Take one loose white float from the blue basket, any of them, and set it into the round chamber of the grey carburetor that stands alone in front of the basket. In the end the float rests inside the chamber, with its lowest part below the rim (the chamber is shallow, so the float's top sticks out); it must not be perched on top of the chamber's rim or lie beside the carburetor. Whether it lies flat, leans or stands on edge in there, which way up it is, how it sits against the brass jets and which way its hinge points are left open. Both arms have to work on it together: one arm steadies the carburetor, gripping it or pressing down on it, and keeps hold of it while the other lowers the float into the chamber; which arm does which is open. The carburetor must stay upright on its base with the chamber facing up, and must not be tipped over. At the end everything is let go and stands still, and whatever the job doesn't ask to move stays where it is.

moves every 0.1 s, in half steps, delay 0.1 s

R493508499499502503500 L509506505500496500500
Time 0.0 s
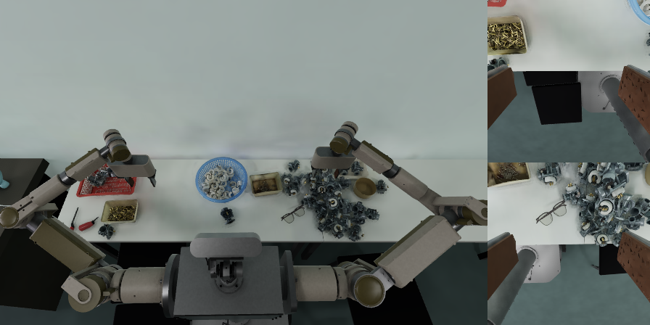C557 R585742386500600501600500499084 L397745379501600498600499499084

R483514497495500504500 L520514506500496500500
R467530495492502508495 L544530520500490500500
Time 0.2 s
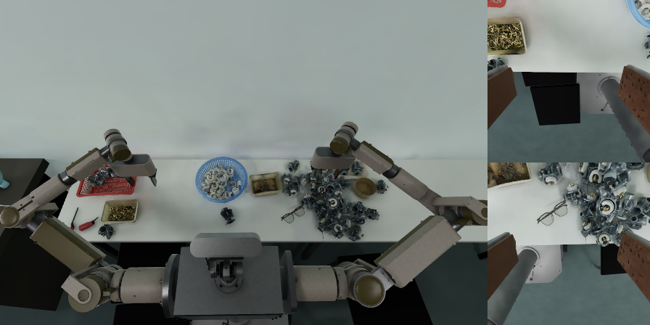C557 R584744386498600500600502498084 L399746380502600499600498502084

R451544493490506513495 L561544530498482501500
R436562489486510517491 L582556538498478501492
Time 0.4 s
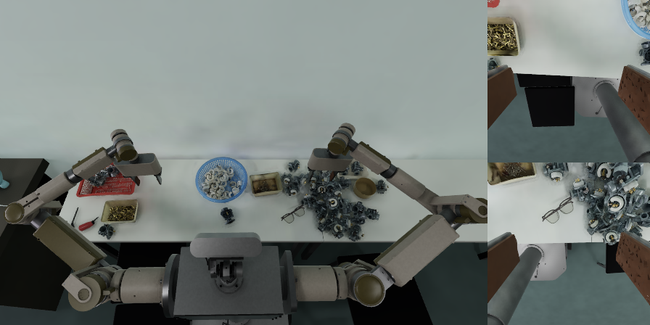C557 R576750385491599495599509494079 L407751386502600499599498513082

R422576487482514519492 L597566547498474501492
R414586484478518520489 L602570547498472501492
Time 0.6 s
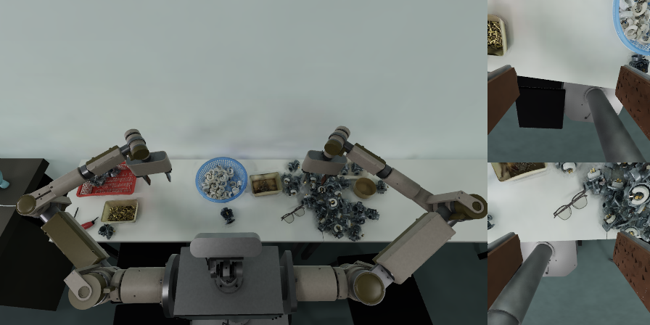C557 R570756384485598491598514489075 L415756390502600499598498521077

R409592481479520522490 L604572548498472501494
R407594482478522520488 L607572549498474501493
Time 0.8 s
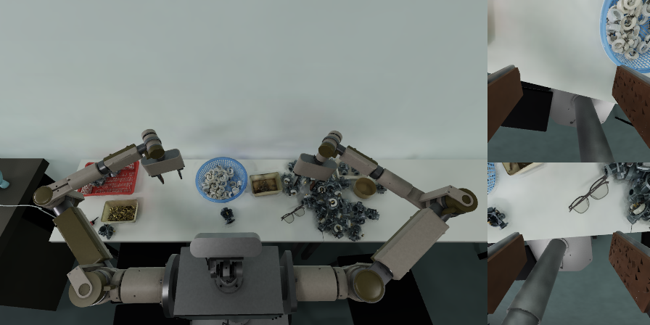C557 R557768383473595485594523476064 L429766398503600500593497536071

R406594480476524519490 L607570549500474500495
R405594479475528518487 L604570548500472500494
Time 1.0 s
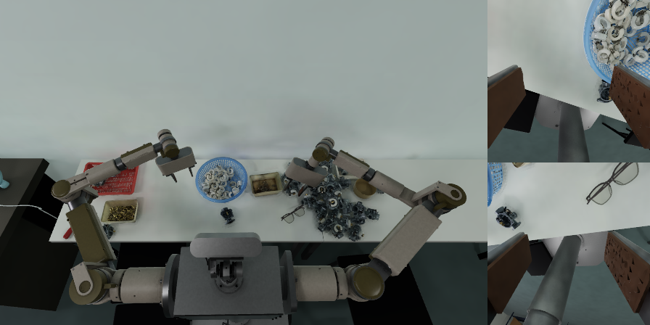C557 R550775381466592481591527467059 L437771403503600500590497544068

R406592480474528516489 L605570545498472501495
R406592480474528516486 L607572544497472499493
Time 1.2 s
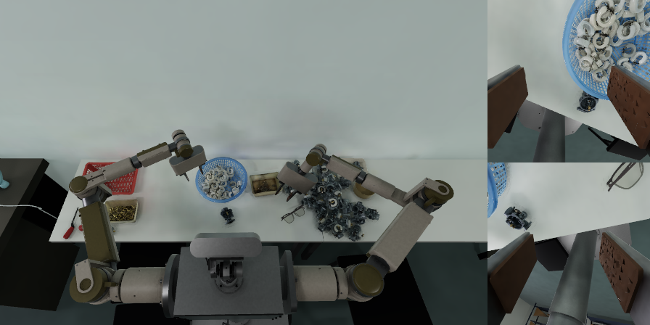C557 R539785380457587477584529454050 L448778409503600501584497555064

R406592480472532515489 L604570548499472498494
R405590479468532512486 L600568543499474498494
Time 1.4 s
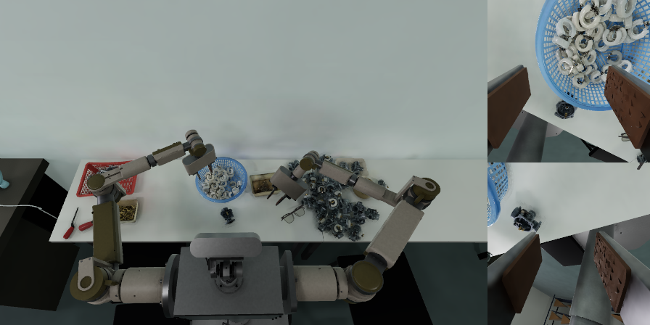C557 R529794379449582475575528440041 L458786415504600501577496564059

R403592478467532510488 L598568539497474499495
R405588479467532510488 L587572534498476501495
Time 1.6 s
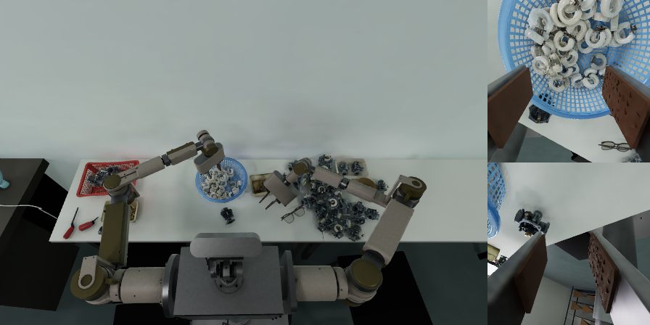C557 R517806377440575472562521425029 L470795422505600502567496574054

R407588478466532508490 L582578527497478499500
R419578479469528505500 L562590516497480499500
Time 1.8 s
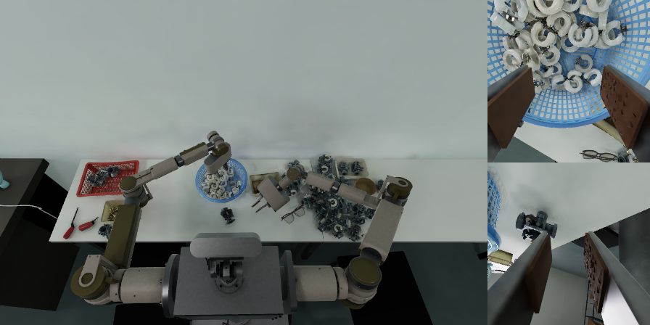C557 R509813376436571471554515417024 L476801425505600502562495578052

R427566478474522505500 L543602507500482500500
R440554483479518503500 L525596498499488498500
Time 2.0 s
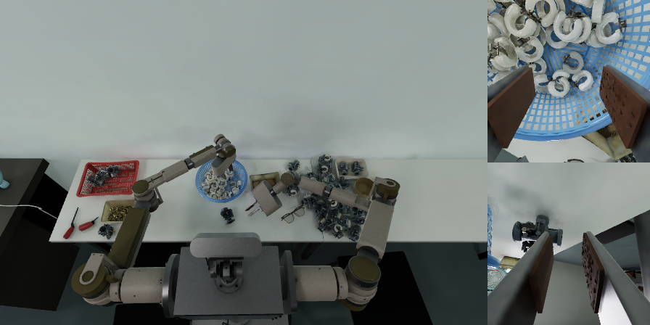C557 R502820375432567471545507411023 L480811427505600503555495583052

R451542483483512501500 L513582490497492499500
R466526487492506501500 L508554492
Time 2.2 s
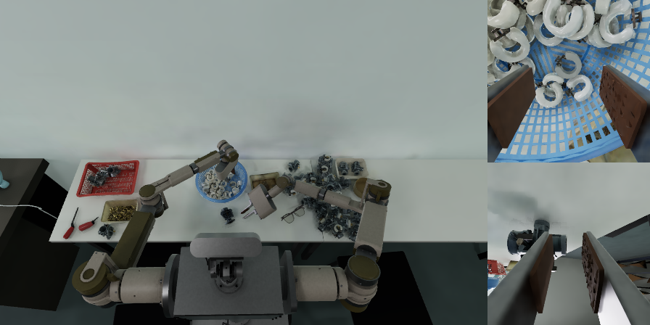C557 R496826373430565470540501408023 L481821427506600502552495585052

R481516491496502502500 L509532491
R489506494 L506516493
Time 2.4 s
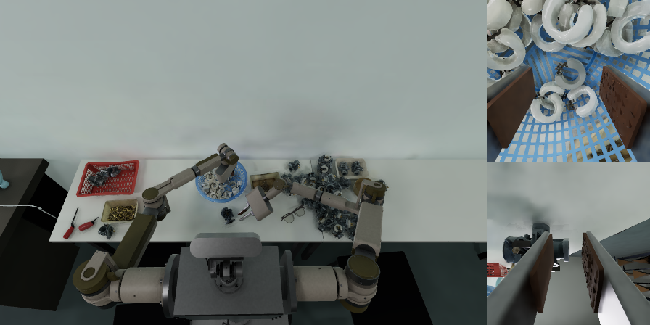C557 R495827373430564470539500408023 L482823427506600503552495585052

R494500496 L503504492
R497500497 L504500494
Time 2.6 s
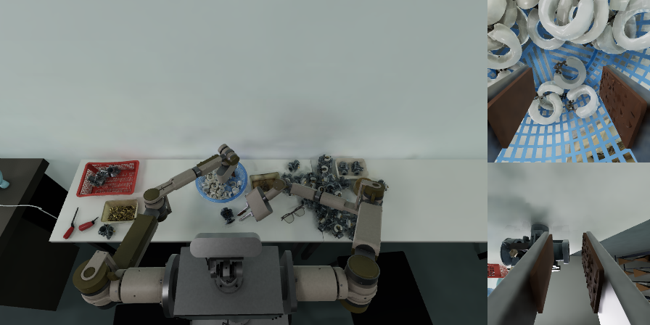C557 R495827372430564470539500408023 L482824426506600502552495585052

L506502493
R497498497 L506502493
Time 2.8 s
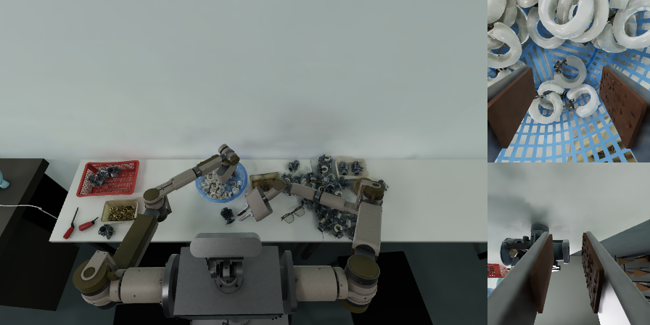C557 R494827372430564470539500408023 L482824426506600502552495585052

R497498497 L504502494
L503500497
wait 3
R493504499 L502508499502494499500
R488508499 L504516498502492499500
R483512497 L504530500504490498500
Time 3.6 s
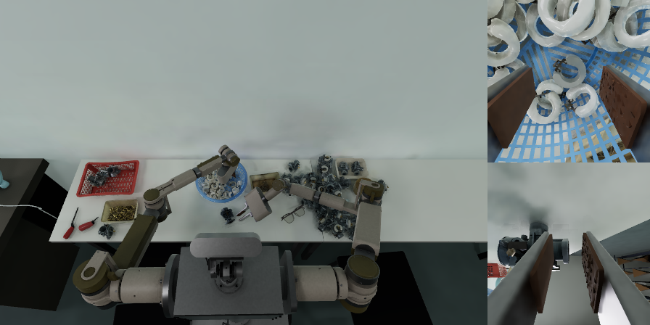C557 R493828372429564470540500408023 L483826426506600503550494586052

R480514494 L509542500505486498500
R481514491 L505542498503492497500
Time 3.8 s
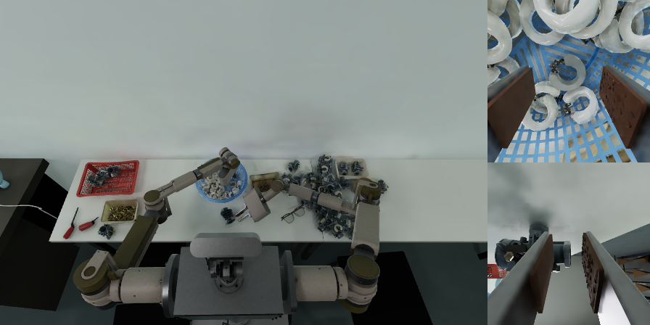C557 R491829371429564470540500408023 L484830426507600506545492589052

R483514492 L502534499
R486512493 L503524501
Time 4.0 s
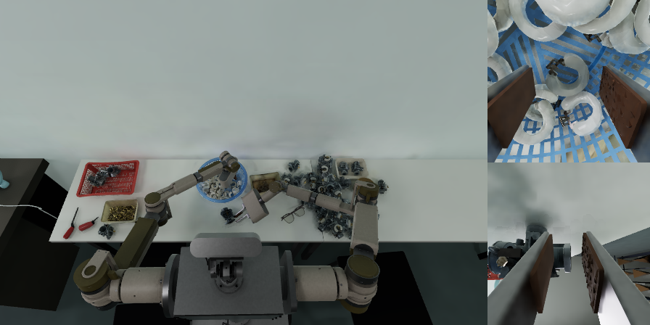C557 R489831370429564470540500408023 L484834427508600506544491589052

R489510494 L504516500
R495506498499500498495 L502508499
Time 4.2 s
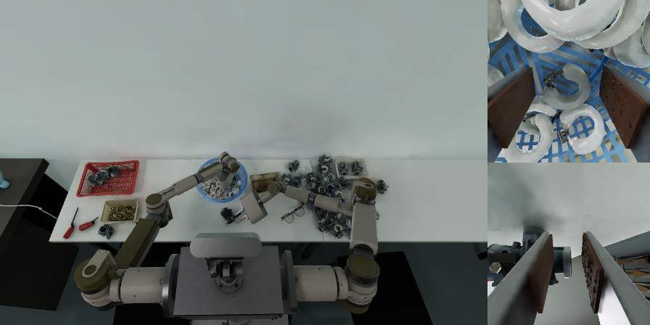C557 R488832370430564470540500408021 L484836427508600506544491589052

R497502499499500498495
R500500500500500500493 L500500500500500500495
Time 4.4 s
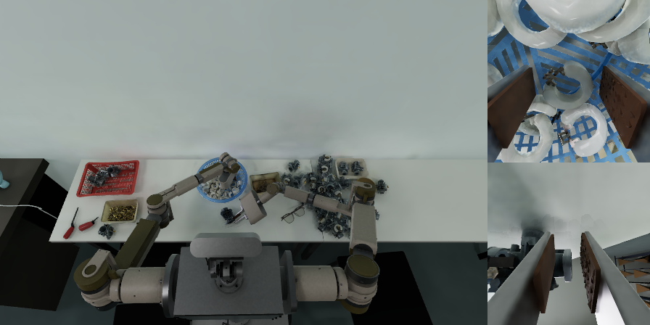C557 R488832370430564469540500408019 L484836426508600506544491589052

R500500500500500500493 L500502500500500500495
R500500500500500500494 L500500500500500500493
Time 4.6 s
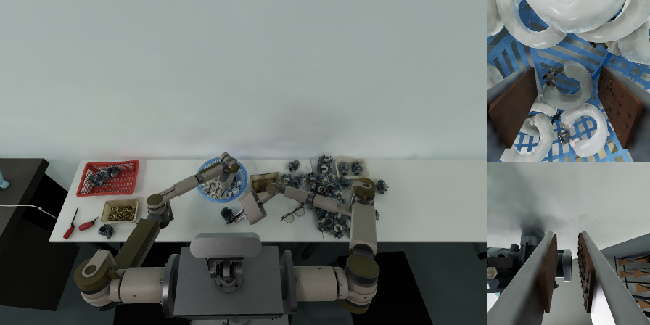C557 R488832370430564469540500408014 L484836426508600506544491589048

R500500500500500500495 L500500500500500500493
R500500500500500500495 L500500500500500500493
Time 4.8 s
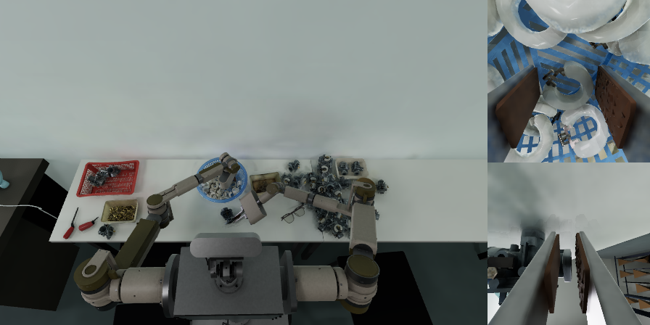C557 R488832370430564469540500408010 L484836426508600506544491589043

R500500500500500500495 L500500500500500500493
R500500500500500500495 L500500500500500500493
